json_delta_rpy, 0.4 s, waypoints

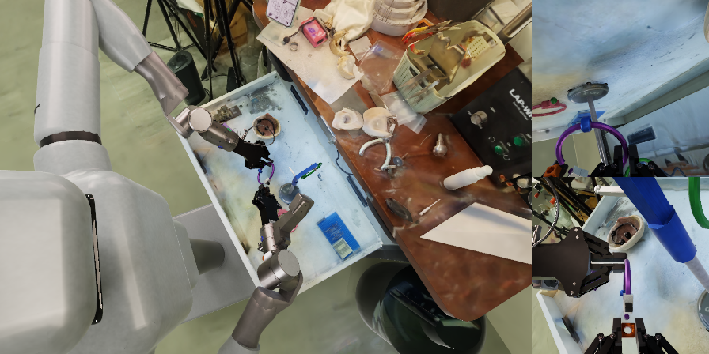R 296 104 119, 15 86 -49, 63 -47 -62, 14. L 340 179 117, 62 -45 -64, 72 66 24, 6. Camera 244 -56 924, 8 23 -97, 94 -34 0

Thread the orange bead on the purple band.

{"right": {"position": {"x": 5.2, "y": 8.6, "z": -0.8}, "rotation": {"roll": 0.1, "pitch": 0.0, "yaw": 0.0}, "grip": 0.00}, "left": {"position": {"x": 0.1, "y": 0.1, "z": 0.0}, "rotation": {"roll": 0.0, "pitch": 0.0, "yaw": 0.1}, "grip": 0.00}}
